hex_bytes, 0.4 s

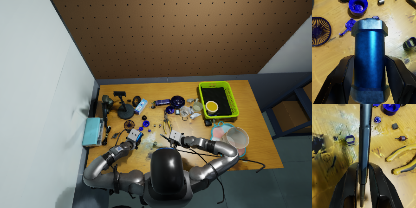R 89 926 247, -68 70 24, 34 0 94, 12. L -111 926 253, 30 78 55, 88 -1 -47, 36. Camera 1037, 0 88 47, 100 -1 0

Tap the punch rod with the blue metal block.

70A8407EA7FA5CA7FCFFF7417A08A288E80874FFFF
